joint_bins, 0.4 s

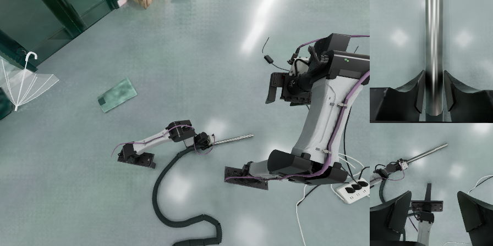R joints -11 86 110 -88 -6 -10, 276 -353 630, 44 2 -90, 0 -100 -2, 87. L joints -59 175 82 50 7 5, 236 -110 32, 27 -68 -68, -92 -38 1, 34. Camera -91 -81 1105, 42 17 -89, 18 -98 -10

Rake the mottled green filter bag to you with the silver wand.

128 128 128 128 128 128 255 130 127 124 129 127 128 0
